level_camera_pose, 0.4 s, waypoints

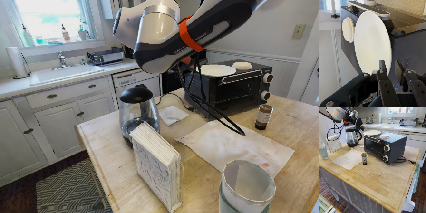R 136 173 617, 72 53 45, -45 85 -28, 20. Camera 422, -3 48 88, 100 6 0
R534543404572553545455585472020

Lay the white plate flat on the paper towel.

R538550408572553545455585472020
